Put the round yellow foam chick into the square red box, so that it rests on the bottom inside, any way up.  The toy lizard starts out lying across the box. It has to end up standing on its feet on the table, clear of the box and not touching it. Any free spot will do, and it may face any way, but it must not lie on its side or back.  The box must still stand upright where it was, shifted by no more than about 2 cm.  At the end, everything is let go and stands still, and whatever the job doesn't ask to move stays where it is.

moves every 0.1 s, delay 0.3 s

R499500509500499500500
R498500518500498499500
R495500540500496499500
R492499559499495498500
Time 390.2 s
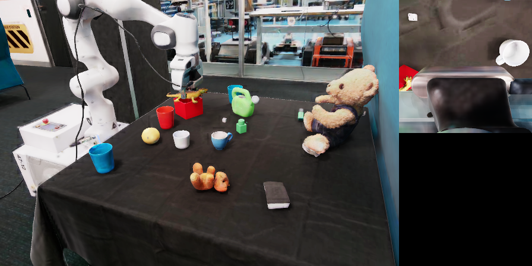C527 R487591514496600502459500409082e385505562

R488496577499495497500
R484494587499496496500
R481495586498496495495
R480497580498496494495
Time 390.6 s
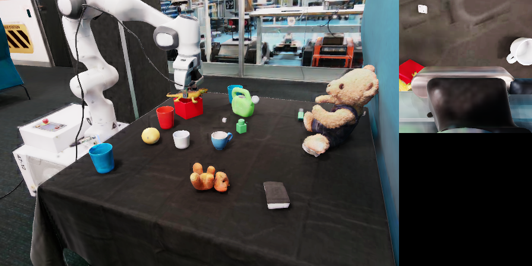C527 R487594527493600502464500407082e383505564

R481504564499496494500
R484509550499497495500
R487511530500498495500
R491511516500498496500
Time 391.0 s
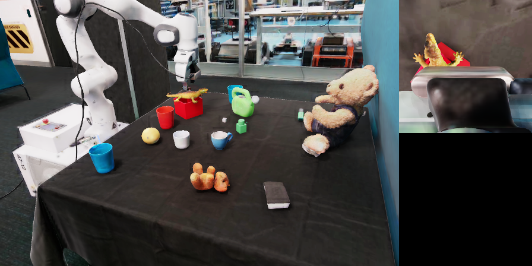C527 R484594553496600500471499404078e375504569

R494506506500500496500
R495501503500500497500
R497497502500500497500
R497495502
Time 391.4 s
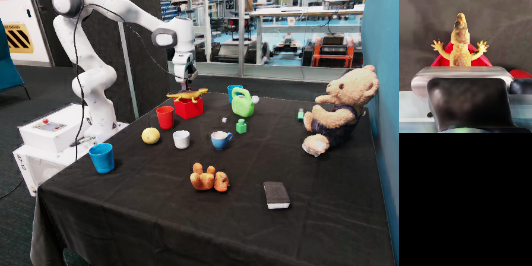C527 R482599560497600500474499403078e372504571

R497495502
R497495502
R497495502
R497495502
R497495502
R496496502
R496497502
